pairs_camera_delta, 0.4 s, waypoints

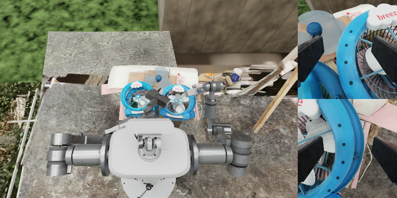R 340 -43 1397, -2 10 99, 97 -24 5, 64. L 117 -56 1407, 40 -39 83, 86 47 -19, 63. Camera 1410, 1 -46 -89

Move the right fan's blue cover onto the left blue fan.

R: position x=-4 y=+9 z=+23 rotation rx=-0.4 ry=+0.0 rz=+0.1 grip=-2 | L: position x=+7 y=-4 z=+29 rotation rx=+0.1 ry=+0.2 rz=+0.1 grip=-1
